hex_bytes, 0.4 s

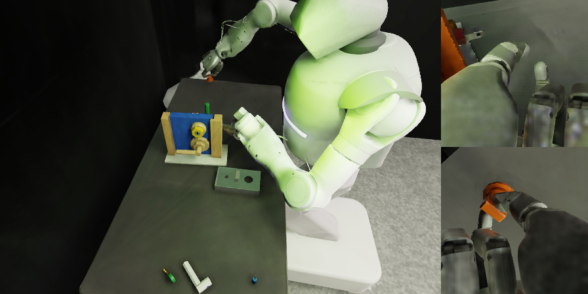R -62 760 1302, -10 92 38, 99 8 6, 10, tips -46 -82 194, -45 -99 194, -29 -73 101, -9 -76 96, 11 -84 87. L 1 741 859, -76 5 64, 50 68 54, 18, tips -43 82 193, -43 109 193, -23 80 98, -2 81 92, 15 86 84. Camera 826, 0 72 70, 100 0 0

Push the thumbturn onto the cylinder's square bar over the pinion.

7D97F27997F47CD803FFF8008008008008008008008008008008008008008008008837AE7F47C780B862CAD800800800800800800800800800800800800800800800
